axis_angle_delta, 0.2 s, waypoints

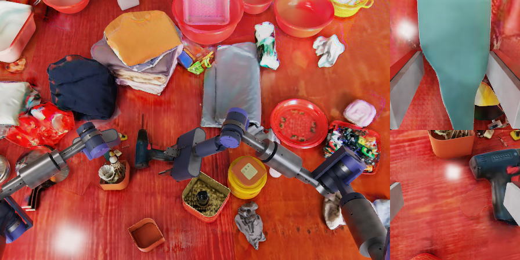R 431 73 205, 12 63 -76, 98 -19 -1, 74. L 575 336 22, 23 7 -97, 26 -97 0, 45. Camera -20 -24 1284, 47 0 -88, -3 -100 -1

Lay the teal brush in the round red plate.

right position: -0.2 0.1 -0.1; rotation: -0.58 0.69 -0.43 0.4
left position: 0.3 0.0 1.9; rotation: 0.36 -0.74 -0.57 0.2; gripper: 4.0
